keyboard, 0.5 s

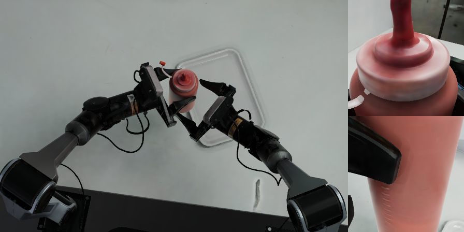R 47 1247 389, -76 26 59, 61 0 79, 99. L 25 1192 405, 87 29 40, 42 1 -91, 69. Camera 1434, 0 96 27, 100 0 0

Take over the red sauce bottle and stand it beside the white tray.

R> d57 r25 s28 i2 e8 j1 L> a7 f6 s12 q2 x14
